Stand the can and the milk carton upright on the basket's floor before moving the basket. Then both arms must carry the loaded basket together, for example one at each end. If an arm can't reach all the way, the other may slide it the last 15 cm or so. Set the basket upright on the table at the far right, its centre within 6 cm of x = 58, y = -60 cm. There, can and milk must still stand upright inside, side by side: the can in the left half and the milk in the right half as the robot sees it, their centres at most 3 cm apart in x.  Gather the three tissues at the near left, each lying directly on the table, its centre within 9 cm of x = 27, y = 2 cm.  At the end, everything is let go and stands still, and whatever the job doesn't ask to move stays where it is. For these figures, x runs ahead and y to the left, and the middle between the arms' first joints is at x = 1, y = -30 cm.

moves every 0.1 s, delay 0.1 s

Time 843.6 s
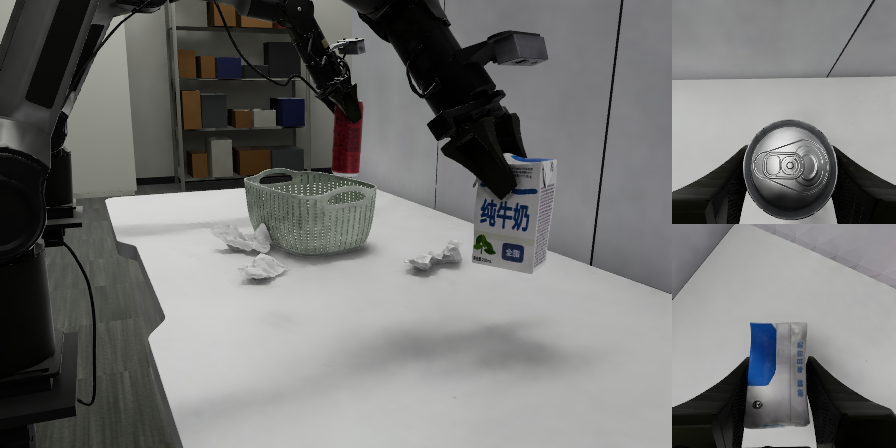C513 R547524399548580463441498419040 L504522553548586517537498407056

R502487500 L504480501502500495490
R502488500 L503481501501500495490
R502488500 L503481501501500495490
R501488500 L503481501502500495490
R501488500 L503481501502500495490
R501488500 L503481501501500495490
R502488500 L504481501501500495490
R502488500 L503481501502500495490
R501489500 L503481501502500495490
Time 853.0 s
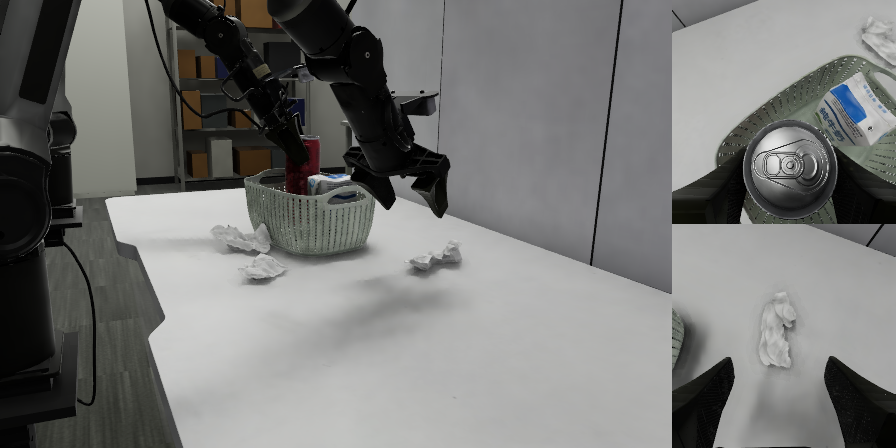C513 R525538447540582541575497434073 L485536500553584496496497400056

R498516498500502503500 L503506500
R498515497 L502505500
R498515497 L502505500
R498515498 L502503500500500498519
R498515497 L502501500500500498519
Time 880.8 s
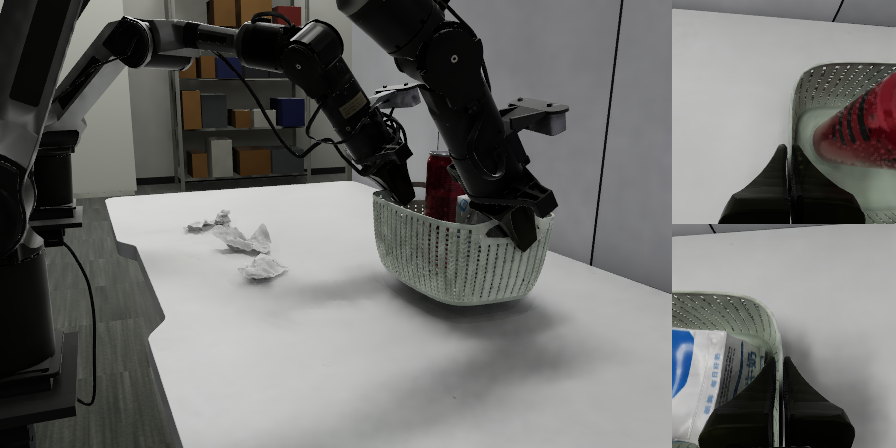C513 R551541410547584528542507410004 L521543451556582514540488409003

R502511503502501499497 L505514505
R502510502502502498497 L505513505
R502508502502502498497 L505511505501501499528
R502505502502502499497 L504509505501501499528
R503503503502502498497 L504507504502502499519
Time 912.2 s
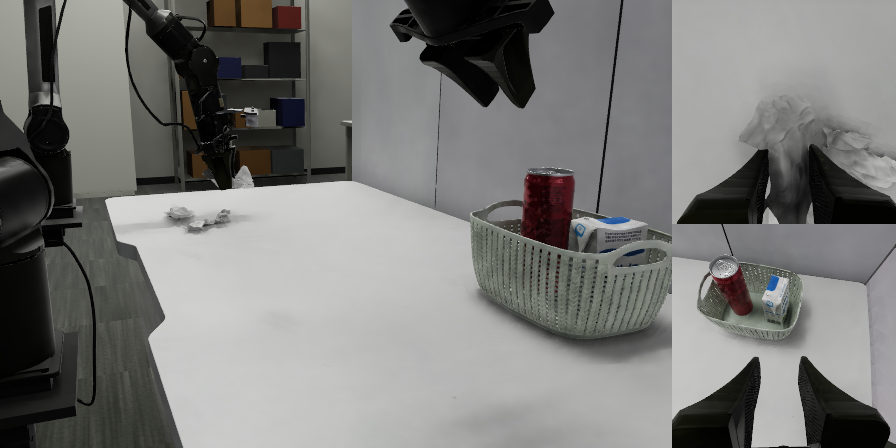C513 R535501382557574537557498418029 L446553537520598497502497400029

L499536509
L496533504
L494524501
L494517501
L494511501500498502524
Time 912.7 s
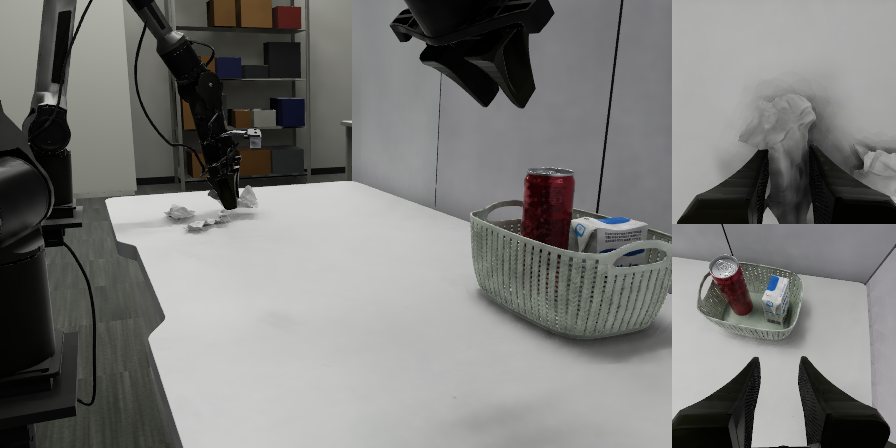C513 R535501382557574537557498418029 L447562539522597497501497400029

L493509500500498502524
L493508500500498502519
L493508500
L492508500
L492508500
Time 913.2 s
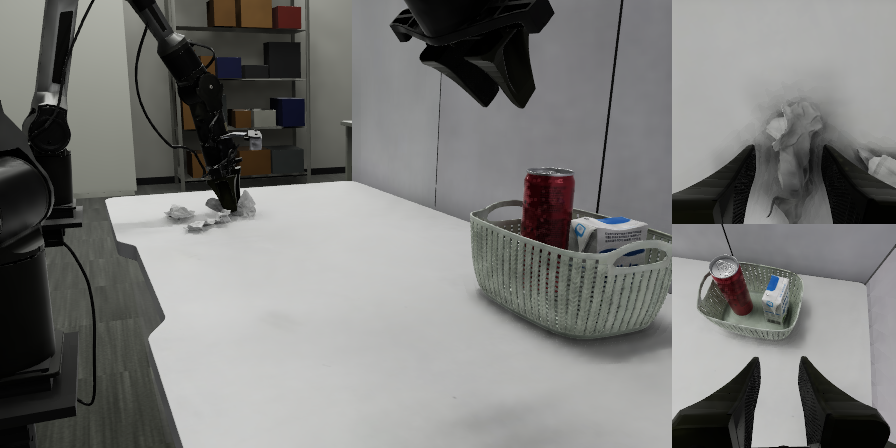C513 R535501382557574537557498418029 L447563539523597498503497400051

L492508499
L492495499
L492482500
L488464497
L486451496
L476448492500500500500
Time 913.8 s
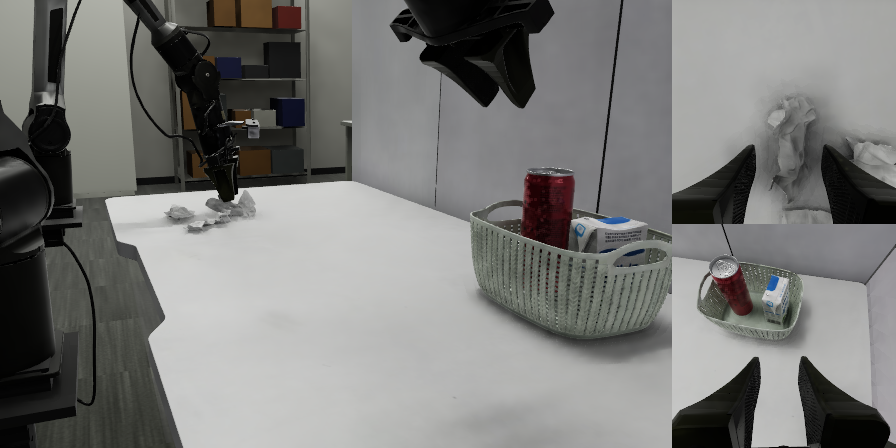C513 R535501382557574537557498418029 L446552538523597498502498400051

L467450487500500499500
L462456484
L460463482499499500500
L463471484
L467477487499500501500
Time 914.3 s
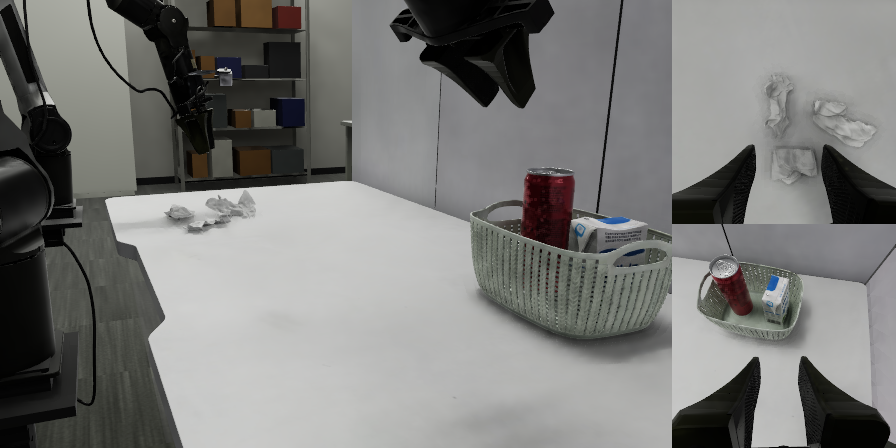C513 R535501382557574537557498418029 L434531532527596499502498400051

L477489492
L485499496
L492505498498499503500
L494506499498499503500
L494505499
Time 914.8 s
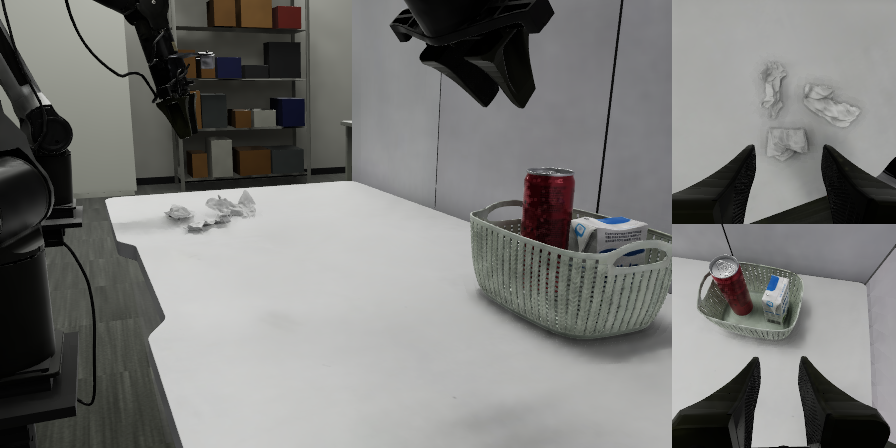C513 R535501382557574537557498418029 L430527531527596499502498400051

L495505499
L496505500
L496505500
L496505500
L496505500
L496505500
L496505501
L496505500
L497504500
L497504499
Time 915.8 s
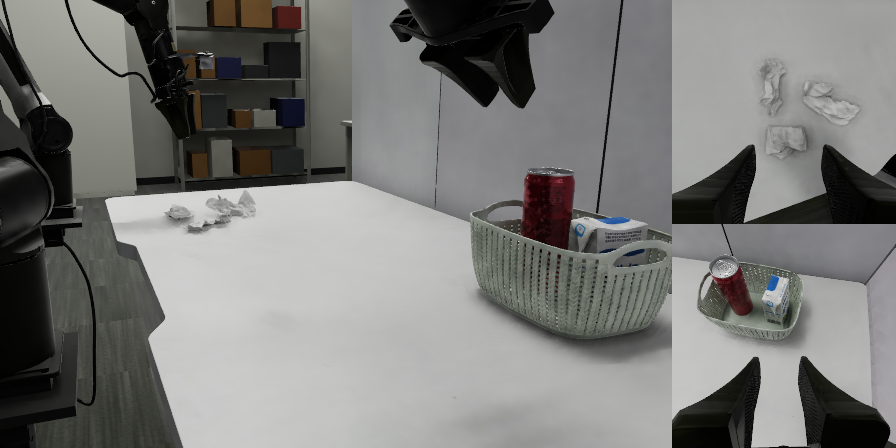C513 R535501382557574537557498418029 L429527531527596498502498400051

L497504500
L497504500
L498504500
L498504499
L498504499
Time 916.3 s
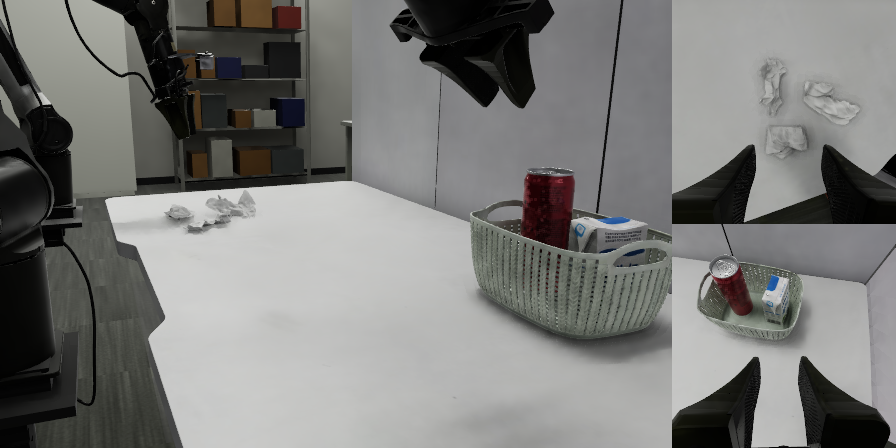C513 R535501382557574537557498418029 L429527531527596498502498400051

L498504500
L497504500
L497504500
L498504499
L498504499
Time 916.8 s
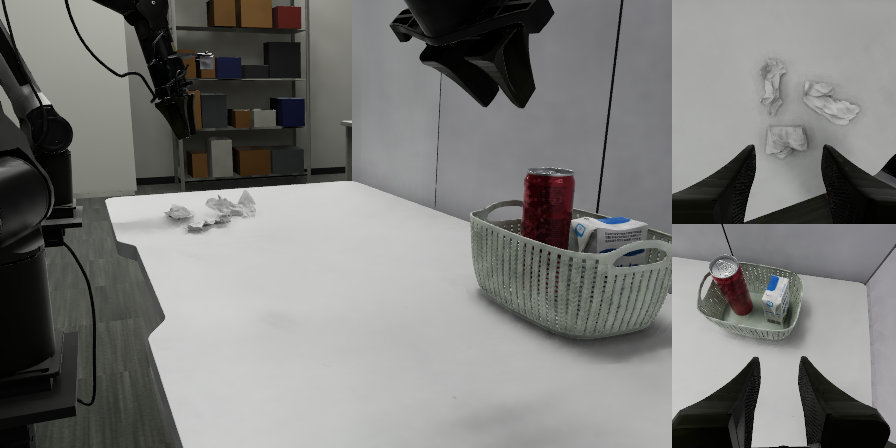C513 R535501382557574537557498418029 L429527531527596498502498400051

L498504499
L497504500
L497504500
L498504500
L498503500
L498503500
L498503500
L499503500
L499503500
L499503499
done
